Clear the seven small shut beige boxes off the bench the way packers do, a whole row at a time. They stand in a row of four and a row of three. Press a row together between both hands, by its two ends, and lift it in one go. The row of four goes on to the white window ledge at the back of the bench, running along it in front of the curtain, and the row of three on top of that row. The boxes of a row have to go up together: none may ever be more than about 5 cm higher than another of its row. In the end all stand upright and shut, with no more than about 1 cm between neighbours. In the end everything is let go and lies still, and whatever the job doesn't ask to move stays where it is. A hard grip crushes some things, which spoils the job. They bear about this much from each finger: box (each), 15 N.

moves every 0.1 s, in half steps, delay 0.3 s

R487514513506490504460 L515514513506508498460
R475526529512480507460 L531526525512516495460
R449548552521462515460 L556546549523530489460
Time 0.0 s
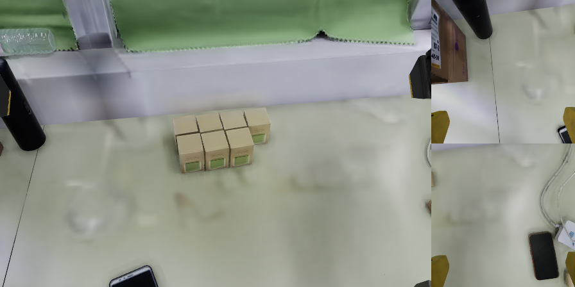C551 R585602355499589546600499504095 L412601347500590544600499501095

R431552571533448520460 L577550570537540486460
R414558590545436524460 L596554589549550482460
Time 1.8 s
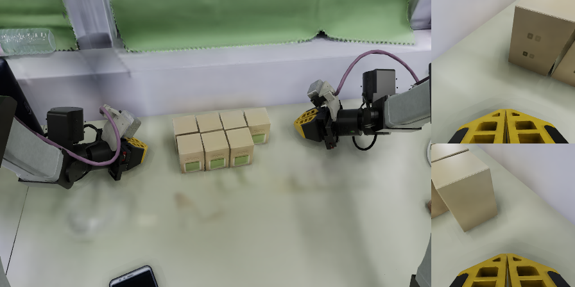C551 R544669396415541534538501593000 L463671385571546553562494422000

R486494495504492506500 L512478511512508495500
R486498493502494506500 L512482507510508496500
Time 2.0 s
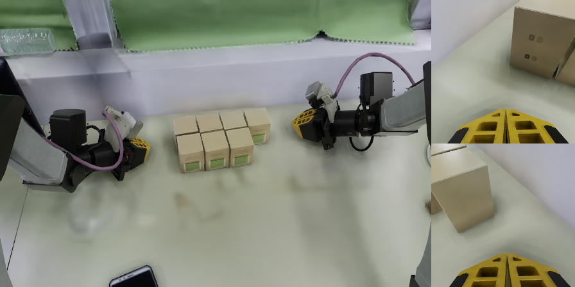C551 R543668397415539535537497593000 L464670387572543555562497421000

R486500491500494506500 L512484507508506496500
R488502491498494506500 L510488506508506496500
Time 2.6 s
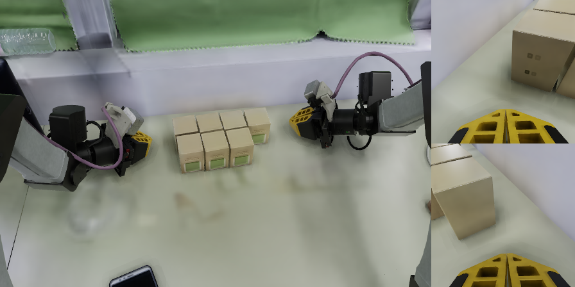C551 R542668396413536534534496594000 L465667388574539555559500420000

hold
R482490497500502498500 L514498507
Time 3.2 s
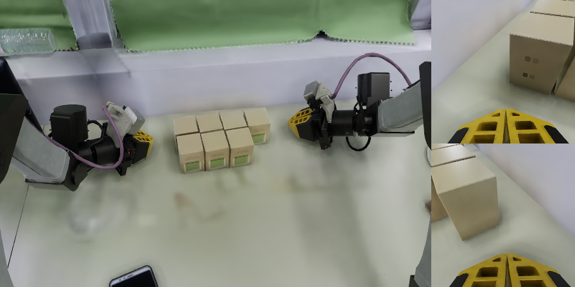C551 R539668395412535532533498594000 L468666389575538554558502418000

R473468513512510497500 L523510511496490500500
R485464519514510497500 L515506513496490500500
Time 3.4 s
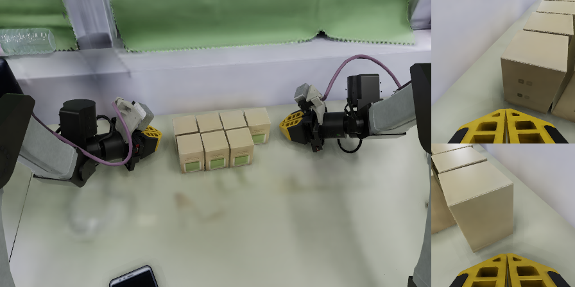C551 R533669393411536529531501595000 L473664390576537553556503417000

R489466518514510497500 L515502515498490500500
R488466509512506499500 L514498511500492500500
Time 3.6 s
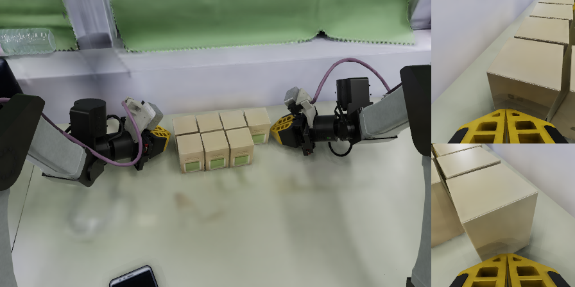C551 R530669392411536528531501595000 L476665390576537553556502417000

R486466505512504501500 L514498507500496498500
R478464499512498501500 L520494499500502496500
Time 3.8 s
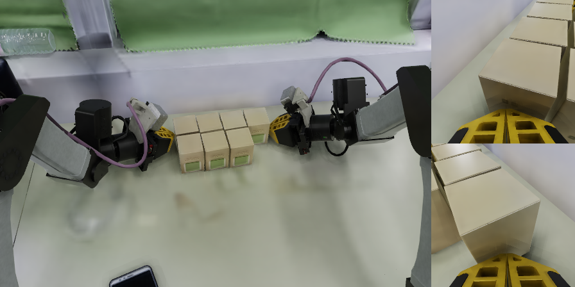C551 R529669393412536530532500595000 L478665390576537553556502417000

R472462493512494503500 L526490493500506494500
R470450495510492502500 L526472493502508494500
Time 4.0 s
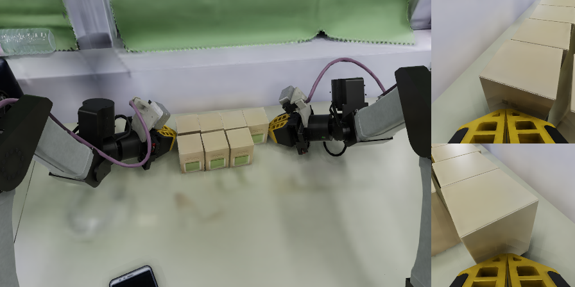C551 R528669393412536531533501594000 L478665391575537554558503418000

R470440497508492502500 L526454495502508494500
R468416500510492502500 L528432495502510494500
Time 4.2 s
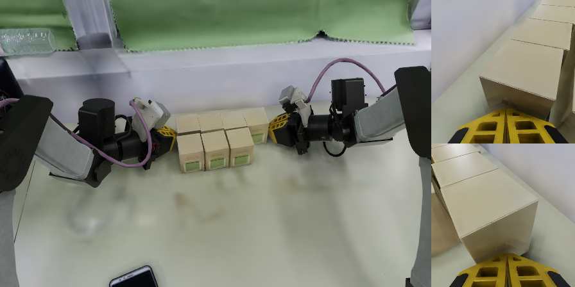C551 R528669393412536531533501594000 L478665391575537554558502418000

R464392506512490505500 L530410495502512494500
R462362508516490505500 L530378493506516492500
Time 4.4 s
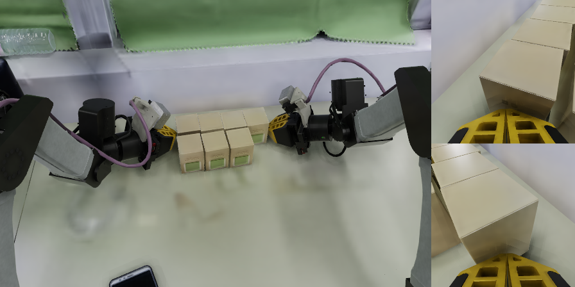C551 R528669393412537530533502594000 L478665391575537554558502418000

R460346504516490507500 L532358492508520490500
R460336498514490507500 L528348491506522492500
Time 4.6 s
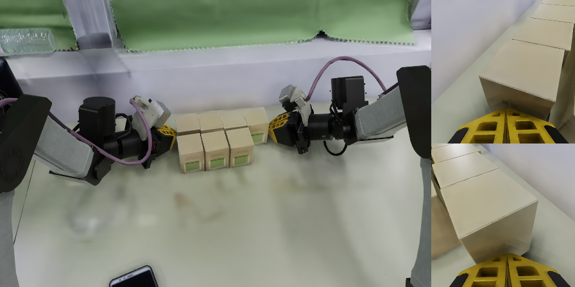C551 R529667393413538530534503594000 L478664391575539554558501418000

R458334492512490507500 L527348489504524492500
R456338496508490504500 L524354491502524494500
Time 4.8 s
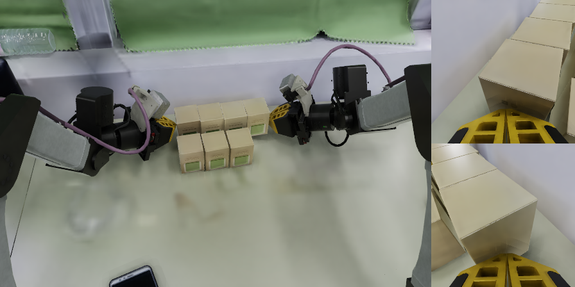C551 R528658396413537532535501594000 L478655393575538554558502419000

R454342498506490504500 L524362493500524494500
R451364512502492504500 L524388505494524496500
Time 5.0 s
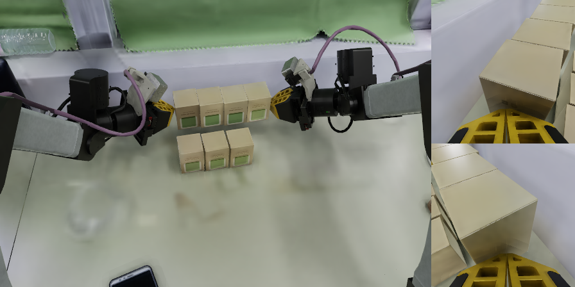C551 R528648397413536533535499594000 L478644395576536554557503418000

R449384520498492504500 L523410513488524497500
R442396535498492502500 L523422529488524497500
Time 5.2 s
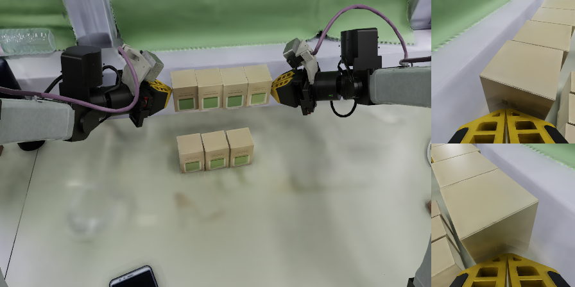C551 R527638400413536534535498593000 L477634398576535554556505418000

R438410551498492502500 L522442541486524497500
R435444557496492502500 L524480547482524497500
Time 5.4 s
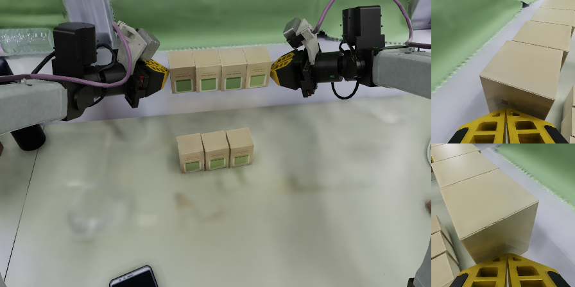C551 R526629403413535535536498593000 L477624403577534554555506417000

R433468553494490502500 L526502543482524495500
R438494541500490502500 L531526529486524495500
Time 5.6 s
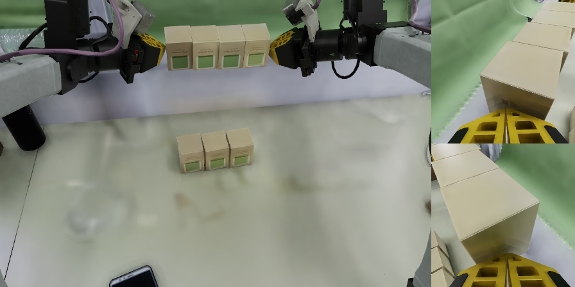C551 R525621410413535536537497593000 L475616410577533554555507417000

R442506533508490504500 L531538519492522496500
R452526508506492502500 L534554496494520496500
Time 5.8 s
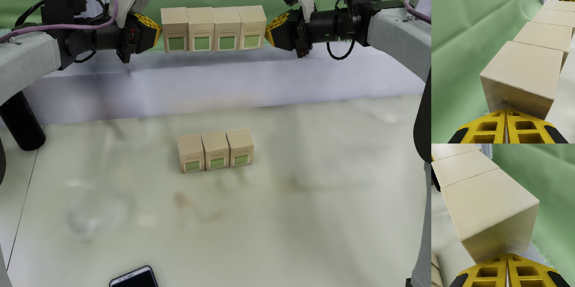C551 R523619417414535536538498593000 L473614418578534553554506416000

R456532498508492502500 L535560482494518494500
R460526490504494500500 L531554473490514496500
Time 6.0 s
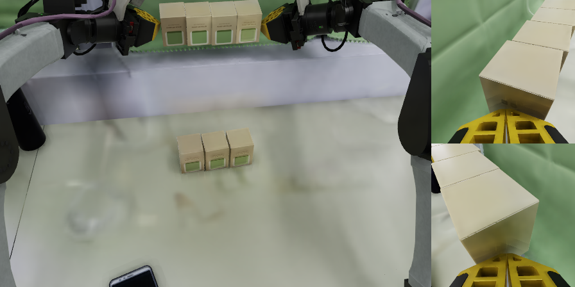C551 R522622422414537535538500592000 L472618422578536552554504416000

R465526486498494500500 L525554473484512497500
R467516486498494500500 L523542477484510499500
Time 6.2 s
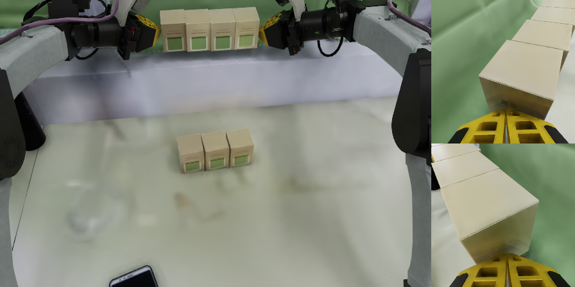C551 R522627423414538535539502592000 L472623423578538550553503416000

R467514484496494500500 L521540477484508499500
R469516482496494498500 L521538477484506499500
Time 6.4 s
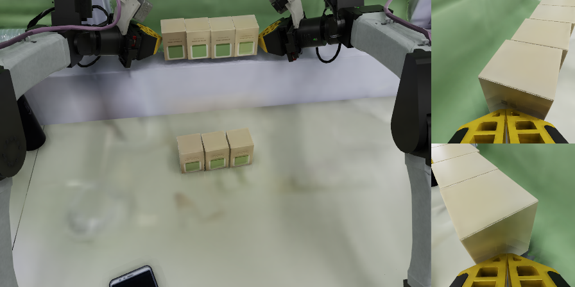C551 R522631422415539535539504592000 L472627422578539549553500415000

R469518484494494498500 L519542479484506501500
R478518491496498496500 L511544482482502501500
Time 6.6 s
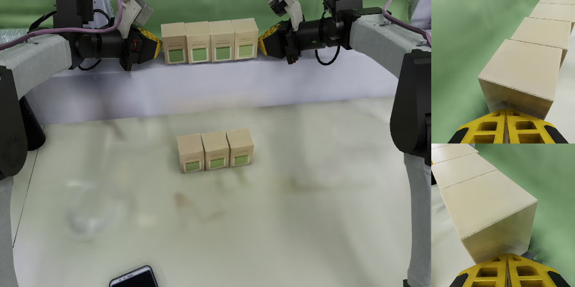C551 R522632422415540534539505592000 L472629422578540548553499415000

R488518497498502496500 L501546488484498503500
R498504502502502496500 L494532492488498501500
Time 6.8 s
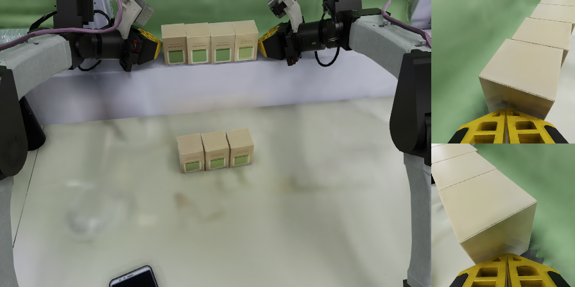C551 R522633422415541534539506592000 L472629422578540548553499415000

R506492506508502498500 L488520495492496502500
R516478509512500499500 L478506497496498500500
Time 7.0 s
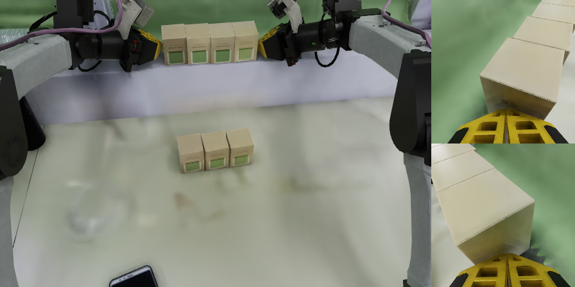C551 R522633422415541534539506592000 L472629422578541548553499415000

R523464511516500501500 L468492498498498498500
R533460512518500503500 L462488496500498498500
R539454512518500503500 L452484498502498498500
R543456514518500501500 L454484498
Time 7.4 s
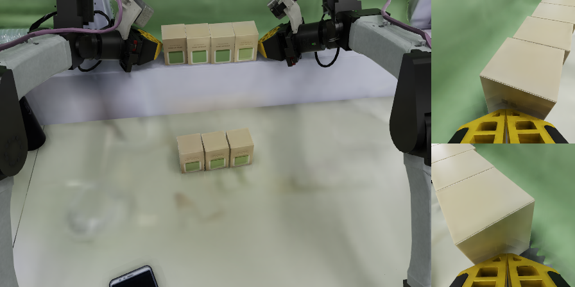C551 R522633422415541534539506592000 L472629422578540548553499415000

R541456514518502501500 L460484494
R528460509516500499500 L474484493
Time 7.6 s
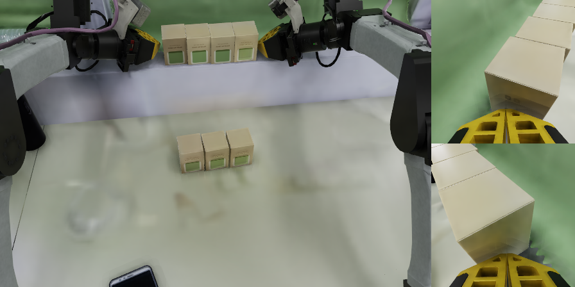C551 R524632422414539533538505592000 L469629422578540549553499415000

R516466505514500499500 L484484491
R510466504512500499500 L490484492
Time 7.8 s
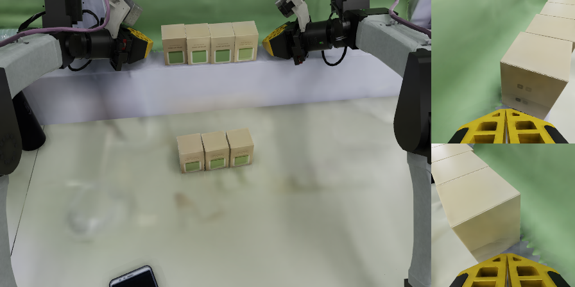C551 R527631423414538535539504592000 L466628423578539549554499416000

R510468504512500499500 L490482494
R510468504512502499500 L490482494
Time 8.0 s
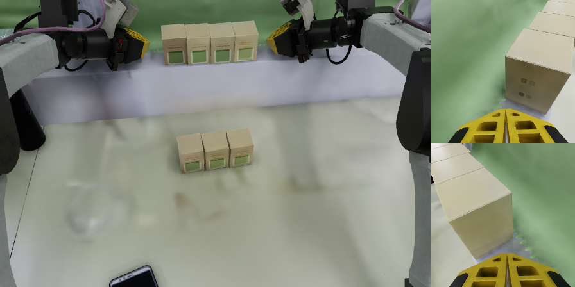C551 R528631423414538535539503592000 L465629422578539549553499415000

R510468504510502500500 L490482496
R510470506510502500500 L492480496
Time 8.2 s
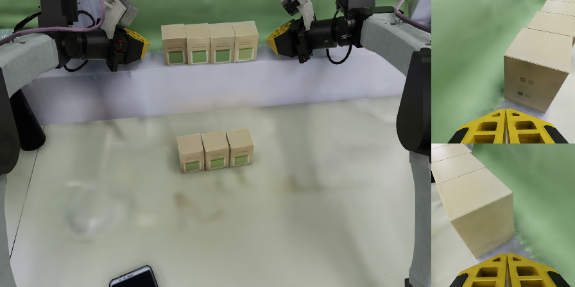C551 R528631423414538534538503592000 L465629422578539548553499415000

R510470504510502500500 L494478498
R506470504510502500500 L498480498
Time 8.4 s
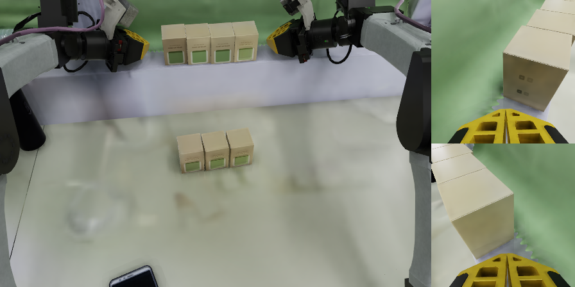C551 R528631423414538534538502592000 L465629422578540548553498415000

R502474502508500500500 L500486498
R500478500506500500500 L502496500
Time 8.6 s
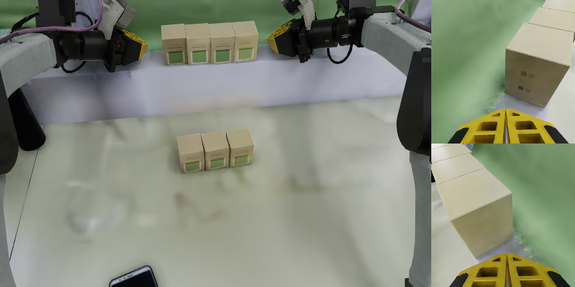C551 R529630423414538535539501592000 L464629422578540548554497416000

R500488500
L500504502
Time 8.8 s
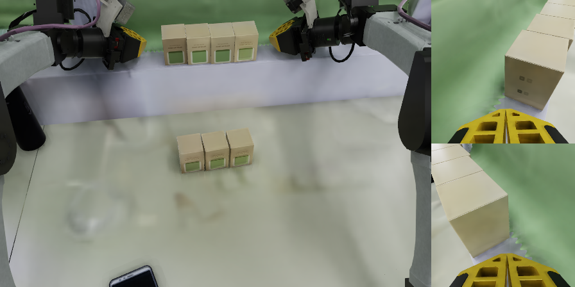C551 R529629424414537536539500592000 L464626421578539549554499416000

L500504502
R498506500 L500504502
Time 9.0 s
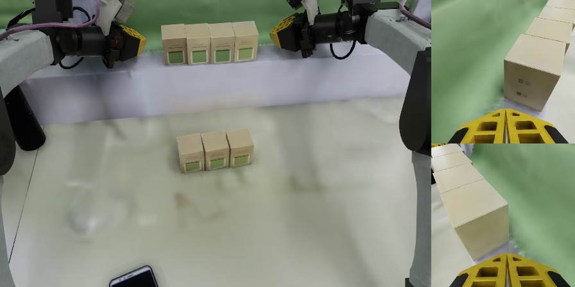C551 R529627424414536537539498592000 L464626421578539549554499416000

R498506500 L500504502
R498506500 L500504502
